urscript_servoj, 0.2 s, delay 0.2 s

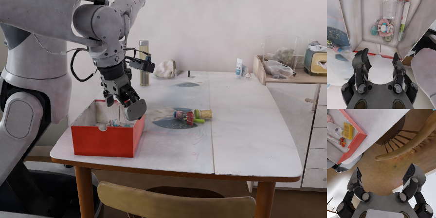R joints 5 -6 -11 -108 -12 -23 61, 373 -366 203, 17 20 -97, 76 -64 0, 119. L joints 1 -79 18 -104 8 21 -67, 262 -23 143, 1 -5 -100, -96 -29 0, 62. Camera 562 -1132 512, -11 93 -36, 99 11 0
servoj([0.0923, -0.1124, -0.1932, -1.8780, -0.2169, -0.4037, 1.0587]) # right
rq_move(2) # right
servoj([0.0116, -1.3757, 0.3163, -1.8145, 0.1336, 0.3694, -1.1722]) # left
rq_move(123) # left

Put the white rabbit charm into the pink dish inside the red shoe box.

rq_move(0) # right
servoj([-0.0711, -1.1249, 0.2878, -2.0147, 0.1343, 0.3012, -1.1413]) # left
rq_move(69) # left
